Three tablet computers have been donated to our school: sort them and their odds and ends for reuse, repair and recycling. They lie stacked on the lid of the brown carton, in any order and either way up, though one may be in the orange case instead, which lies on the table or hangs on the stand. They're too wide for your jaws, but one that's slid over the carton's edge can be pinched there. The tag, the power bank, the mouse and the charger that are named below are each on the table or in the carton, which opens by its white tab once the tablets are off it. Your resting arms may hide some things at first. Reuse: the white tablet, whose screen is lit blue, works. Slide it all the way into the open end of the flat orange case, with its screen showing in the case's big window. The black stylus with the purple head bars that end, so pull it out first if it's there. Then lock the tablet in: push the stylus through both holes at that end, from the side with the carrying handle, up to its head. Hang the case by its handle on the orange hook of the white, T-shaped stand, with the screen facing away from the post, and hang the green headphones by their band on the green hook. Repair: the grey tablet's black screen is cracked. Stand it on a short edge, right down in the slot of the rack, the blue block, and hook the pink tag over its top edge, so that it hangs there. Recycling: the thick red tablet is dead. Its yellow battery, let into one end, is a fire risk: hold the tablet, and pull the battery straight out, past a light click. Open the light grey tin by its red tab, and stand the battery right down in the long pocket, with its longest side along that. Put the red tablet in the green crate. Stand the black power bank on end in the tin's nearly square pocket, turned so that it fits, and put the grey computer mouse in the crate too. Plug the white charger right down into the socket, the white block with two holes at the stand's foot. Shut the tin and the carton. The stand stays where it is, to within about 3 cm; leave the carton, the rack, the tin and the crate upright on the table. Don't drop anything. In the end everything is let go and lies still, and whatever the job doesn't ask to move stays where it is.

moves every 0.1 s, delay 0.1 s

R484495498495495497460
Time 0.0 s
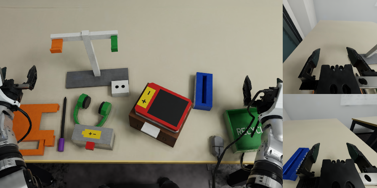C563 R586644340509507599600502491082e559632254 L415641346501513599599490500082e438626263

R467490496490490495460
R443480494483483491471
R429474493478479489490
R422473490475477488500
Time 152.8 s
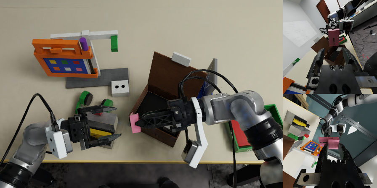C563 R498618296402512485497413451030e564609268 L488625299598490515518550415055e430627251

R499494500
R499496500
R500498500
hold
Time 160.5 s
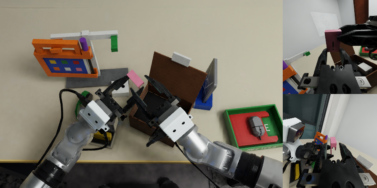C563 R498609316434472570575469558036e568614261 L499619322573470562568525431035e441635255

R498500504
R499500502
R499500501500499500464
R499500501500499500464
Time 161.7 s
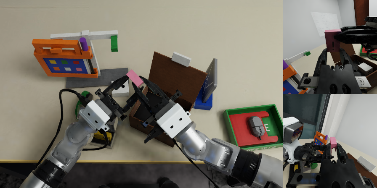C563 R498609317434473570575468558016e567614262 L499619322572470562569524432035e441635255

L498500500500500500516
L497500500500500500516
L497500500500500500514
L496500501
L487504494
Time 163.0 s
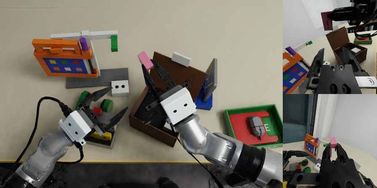C563 R507597327459472587591478536016e566610265 L488626314579502561559527424055e428626249

R559466547487543512490 L496528498466503532500
R566501533485536511490 L494532497465503533500
R569531519484528510490 L491533496465502534500
R566553503486519509490 L487535497464501535500
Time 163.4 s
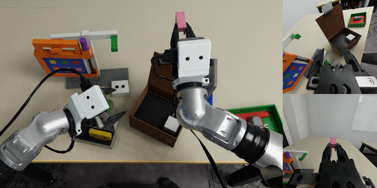C563 R527595339502486599600493497016e564607268 L489632314573551546543518412055e428612259

R557555496490513508490e517524472 L485535497464500536500
R545547493493508507490e514522474 L483535498465499536500
R535534494497505505490 L479533500467499537500
R522523498501504502490 L479528501472498533500
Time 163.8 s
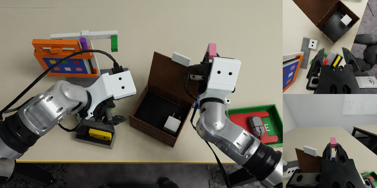C563 R545616337515502599599501485016e569614260 L488640311546588513532497405055e440601273

R511526500 L478522504477496528500
R503519501 L481515505485495519500
R499516500498499497490 L485508507491496513500
R497515499496498496490 L489502506497497507500
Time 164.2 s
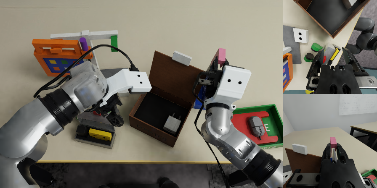C563 R548618337519496598598505481016e570616257 L484647310522597491534483408055e453595279

R497515499495498497490 L492499506500497504500
R497515499495499497490 L493498506502497502500
R497515499495499497490 L495497506502497501500
R498515499495499497490 L495497506502497501500
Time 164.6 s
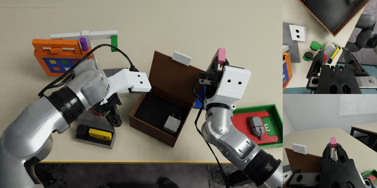C563 R548618337519496598598505482016e570617257 L484647310520597490534483408055e455595279

R497514499496499497490 L495497506502497501500
R497514499496499497490 L496498505502497501500
R497514499496498497490 L497498504
R499504500 L499499502
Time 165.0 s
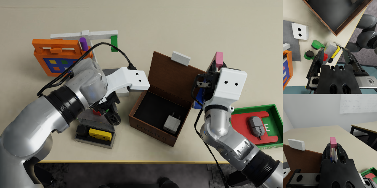C563 R548622337518500598598502482016e570617257 L483647312519598492537485408055e455595279

hold
hold
hold
hold
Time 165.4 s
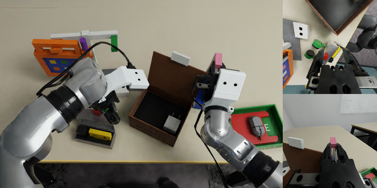C563 R548622337517500599599501483016e570617257 L483646312519598492537485408055e455595279

R501502500500499501490
R503505500
R504504500
R505503500501499502490
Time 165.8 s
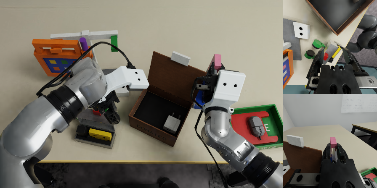C563 R548624337516501599599502484016e570618256 L483646312519598492537485408055e455595279

R505504499
R505504499501499502490
R506502500501499502490
R506503500501498502490
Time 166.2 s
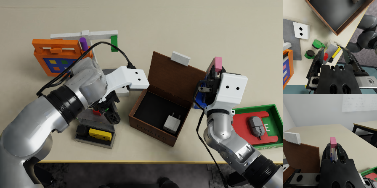C563 R549626337513501599599503487016e570618255 L483646312519598492537485408055e455595279

R506502500
R507502500
R507503500
R507503500
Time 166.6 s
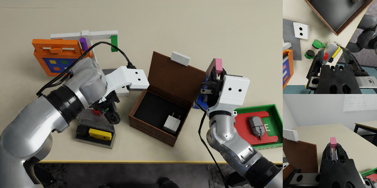C563 R550628336511501599599504489016e571619254 L483646312519598492537485408055e455595279

R506503500
R505503500
R504503500
R503504500
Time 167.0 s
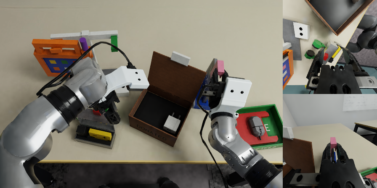C563 R551630336511501599599505489016e570620253 L483646312519598492537485408055e455595279

R503506500
R503506500
R502507500
R502508500
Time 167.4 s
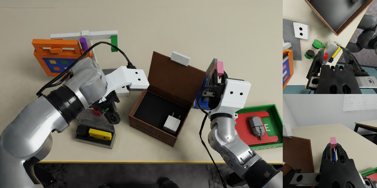C563 R551631337511500599599505489016e570621253 L483646312519598492537485408055e455595279

R502508499
R502507499
R501508500
R501507500
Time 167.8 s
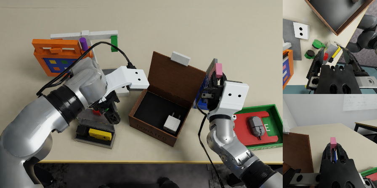C563 R551634337511500599599505489016e569622253 L483646312519598492537485408055e455595279

R501508500
R500507499
R500507499
R501505499
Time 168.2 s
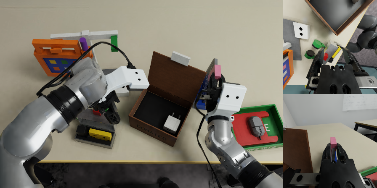C563 R551635337512499599599505488016e568623254 L483646312519598492537485408055e455595279

R501505499
R501505499
R501505499
R501505499
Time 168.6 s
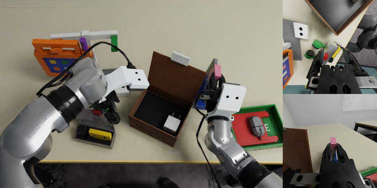C563 R551635337512499599599505488016e568623254 L483646312519598492537485408055e455595279

R500505499
R501505499
R501504499
R500500500500500500490
hold
R500499500
hold
R500499500500500500520 L501507498
R500499500500500500520 L502515497500501500500
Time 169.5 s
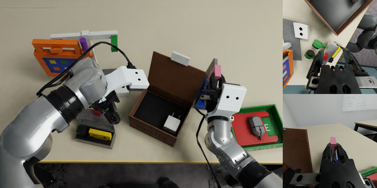C563 R551635337512499599599505488018e568623253 L483647312519598492538486408055e455596279

R499490495501500500516 L504520495
R499475492 L505520495500502499500
R497469488 L504510492
R496468487 L502501489499501498500
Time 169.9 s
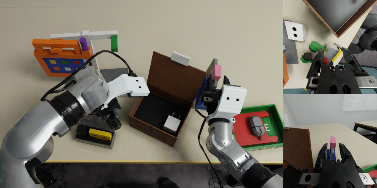C563 R551632334512500599599503488034e570621252 L483654310519598492537485408055e453599279

R496469487 L499493486498501495500
R496469487 L498490484497500493500
R498477492 L497489480495501492500
R498486496 L498490479495501492500
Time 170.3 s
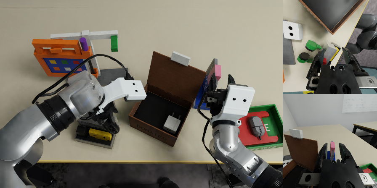C563 R550624330511500599599503489034e574616250 L482650306525596491535482408056e447599277

R500493500 L498493478495501491500
R501493500 L498495476494501490500
R501493501 L498499475494501490500
R501493501 L498502476494501491500
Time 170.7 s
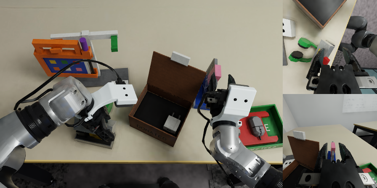C563 R550623329511500599599504489034e574615250 L480649299535593486534473410056e440600273

R501495501 L499503479496501490500
R500496500 L500504482497502490500
R500497500 L501504487498502492500
R500498500 L502504491498502494500
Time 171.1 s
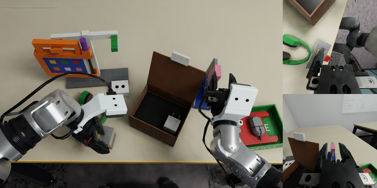C563 R550622329512499599599505488034e574615250 L478650293544588483531467411056e434602269

R500499500 L502504493497501497500
L502504493497501498500
L500495494497501499500
L497485495497501499500
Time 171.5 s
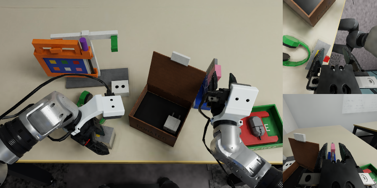C563 R550622329512499599599505488034e574615250 L478650293546587482529467410056e433602268

L495477498
L494474501
L496484500
L496494500
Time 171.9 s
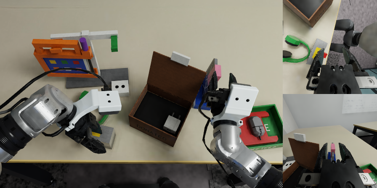C563 R550622329512498599599505488034e574615250 L477642292546586480528465411056e433599268

hold
hold
hold
hold
R506503485501499500519 L480500501
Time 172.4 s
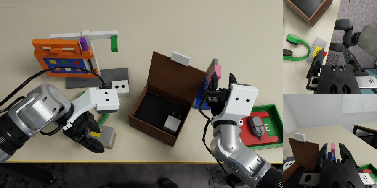C563 R550623329512499599599505488038e576614247 L476642292546586480528464411056e431597266

R513506470502498500519 L460500501
R517509450501494499511 L465500501
R515507439501490498500 L485501499
R498508452490483492500
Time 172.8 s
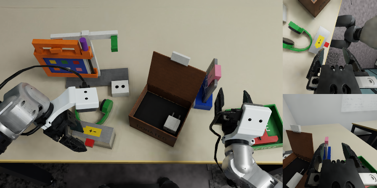C563 R558628314510502600600501490052e578606240 L467642292546586481529465411056e428596263

R480507472480478488500
R469513491470477484500
R470526496463481483500
R470528498461482482500 Le501494500
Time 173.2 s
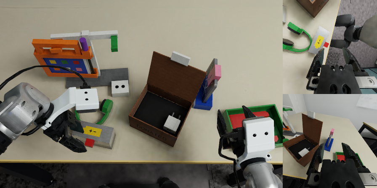C563 R548629309483532593595482524052e579592238 L466642292546587480528465411056e428596263

R472529497460482481500 Le501493500
R475531495459481479500
R478532493458481477500
R485534492457482474500
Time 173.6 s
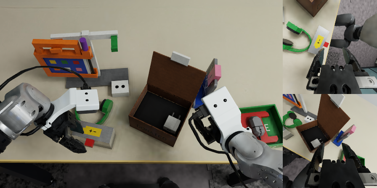C563 R535632311472564572582477552052e576595249 L466642292546587480528464411056e428595263

R487536490456483474500
R489536490457484474500
R490531492459484474500
R496524497467488476500
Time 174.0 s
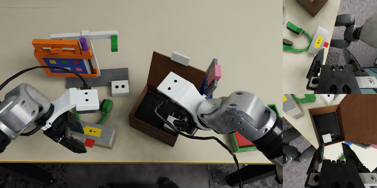C563 R523640308480594527557489581052e561595271 L467642292546586480528464411056e428595263

R501520501473492478500
R504516501482496485500
R506511503488498489500
R508506503495500494500
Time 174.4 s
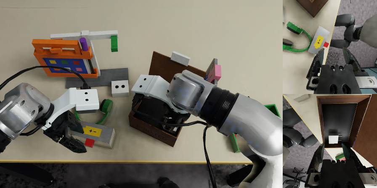C563 R521645307497600501547501588052e546589279 L466642292546586480528464411056e428595263

R505502504498500497500
R505500503
R505499504
R504499504502502498500
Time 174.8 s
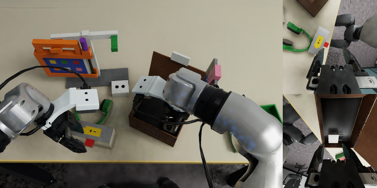C563 R521646307498600498546502589052e544588279 L466642292546586480528464411056e428595263

R504499504502502498500
R503499503e497495500
R501499502e498495500
hold
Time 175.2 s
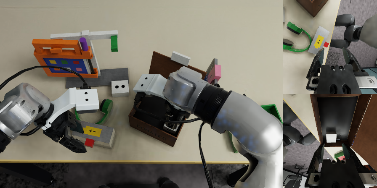C563 R522645309500600501547499588052e544587279 L466642292546586480528464411056e428595263

R500502498
hold
hold
hold
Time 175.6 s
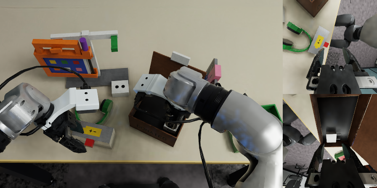C563 R522645309499600500547500588052e544587279 L466642292546586480528464411056e428595263

hold
hold
hold
R500506503500498500500
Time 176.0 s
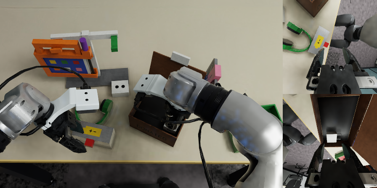C563 R522646308499600500547500588052e544587279 L466642292546586480528464411056e428595263

R501511505499497500500
R501510505
R503509505
R502510503
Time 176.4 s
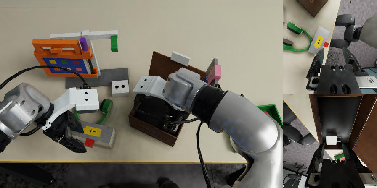C563 R522649309499600498545502589052e543589280 L466642292546586480528464411056e428595263

R501512502
R501510503
R501507503
R500507503
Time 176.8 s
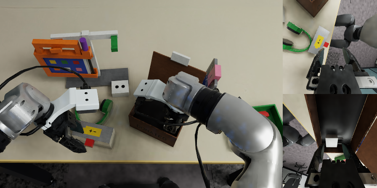C563 R522653309499600498545502589052e543591280 L466642292546586480528464411056e428595263

R500507502
R500508502
R500504503
R499502502
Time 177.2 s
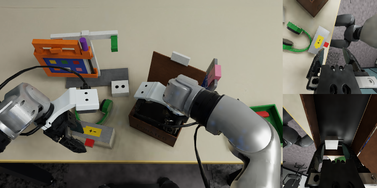C563 R523655309499600498545502589052e543593280 L466642292546586480528464411056e428595263

R500500503501500500460
R500500502501500500460
R500500502501500500460
R500500502501500500465
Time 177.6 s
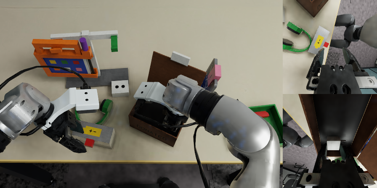C563 R522655309499600498545502589036e543593280 L466642292546586480528464411056e428595263

R500499502501500500465
R500500501501500500465
hold
hold
